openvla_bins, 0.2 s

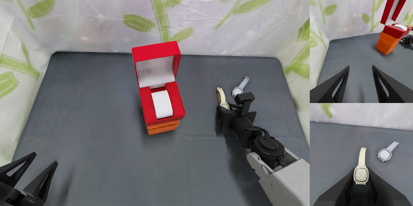R 250 15 572, -13 -54 83, 99 -14 6, 34. L -254 133 358, 32 -64 70, 94 32 -13, 57. Base. Camera 552, 1 -39 -92

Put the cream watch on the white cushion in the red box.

128 127 127 129 128 128 76 128 128 128 128 128 128 164 128 128 128
